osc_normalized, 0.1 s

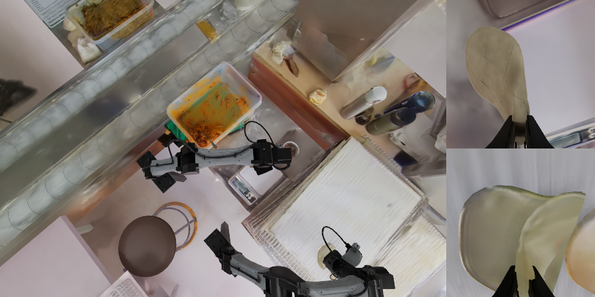R 304 -521 122, 0 1 -100, -5 -100 -1, 10. L 373 -58 122, 8 -8 -99, -35 -93 4, 10. Camera 183 -34 1027, 13 14 -98, 74 -68 0

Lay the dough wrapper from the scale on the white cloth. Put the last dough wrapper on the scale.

[0.000, 0.000, 0.000, 0.000, 0.000, 0.000, 0.82, -0.028, -0.070, -0.044, 0.000, 0.009, -0.003, 0.85]
